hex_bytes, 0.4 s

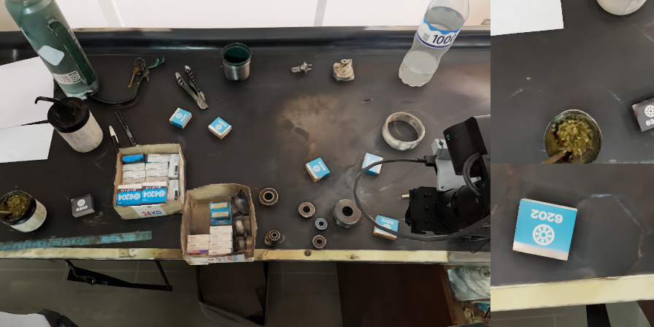R 288 568 210, 0 97 23, 100 2 -8, 55. L -474 398 286, -1 88 47, 100 2 -1, 98. Camera 708, -3 87 49, 100 3 0

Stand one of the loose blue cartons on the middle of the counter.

6FD7569E978382D8C2720800800800800800800000
